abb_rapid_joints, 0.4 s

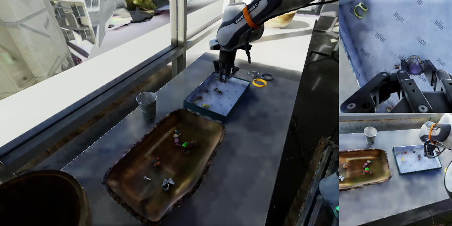R joints -11 21 -8 -113 1 137 -103, 586 -204 76, 1 -4 -100, -99 11 -2, 31. Camera 203 568 574, 54 -53 -66, -72 -69 -4
MoveAbsJ [-11.3,21.5,-7.9,-112.6,1.3,136.6,-103.5], vmax, fine, tool0;
g_MoveTo 31.1;

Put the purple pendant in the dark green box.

MoveAbsJ [-13.5,24.8,-6.8,-108.6,3.6,134.7,-108.1], vmax, fine, tool0;
g_MoveTo 0.0;
